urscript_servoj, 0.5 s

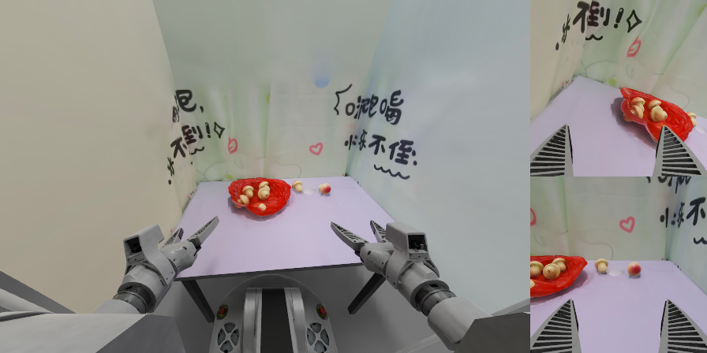R joints -143 4 9 -167 4 -24 8, 217 -255 177, 93 2 -36, 2 -100 2, 119. L joints 142 -17 -9 -168 -18 31 -12, 214 248 178, 93 -3 -35, 9 -94 32, 119. Base. Camera -116 28 583, 84 1 -55, 0 -100 -1
servoj([-2.4905, 0.0663, 0.1537, -2.9065, 0.0619, -0.4260, 0.1361]) # right
rq_move(2) # right
servoj([2.4720, -0.2951, -0.1613, -2.9314, -0.3101, 0.5392, -0.2104]) # left
rq_move(2) # left
set_base([0.000, 0.000, 0.0000])

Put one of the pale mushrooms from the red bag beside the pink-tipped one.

set_base([0.023, 0.008, 0.0000])
